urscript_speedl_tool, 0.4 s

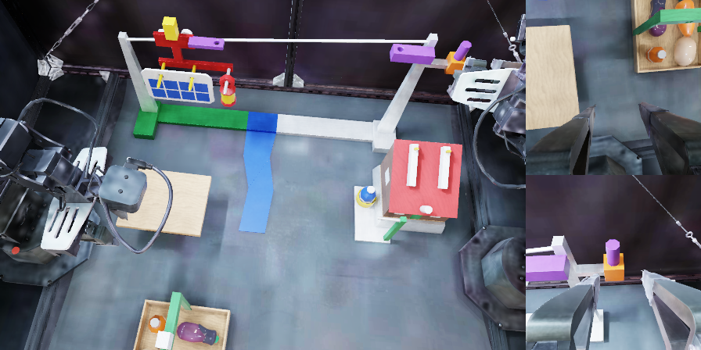R 361 510 455, 7 40 91, 100 3 -9, 35. L -207 609 209, 32 94 -11, -13 -7 -99, 36. Camera 838, 2 90 44, 100 -2 0

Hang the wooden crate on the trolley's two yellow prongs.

speedl(in_tool([0.000, -0.001, 0.002, 0.01, 0.00, 0.00]), a=5) # right
rq_move(109) # right
speedl(in_tool([0.051, 0.156, 0.018, 0.13, 0.15, -0.01]), a=5) # left
rq_move(83) # left
